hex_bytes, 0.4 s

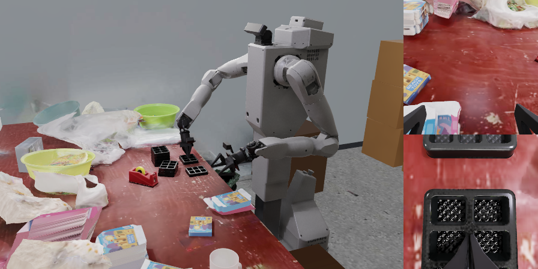R -80 884 2031, 17 87 -47, -94 0 -33, 2. L 72 752 1577, -87 36 -32, -35 -1 94, 89. Camera 920, 0 34 94, 100 0 0

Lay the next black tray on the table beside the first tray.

7D282D8597FF800807FFF80080080080080080002C
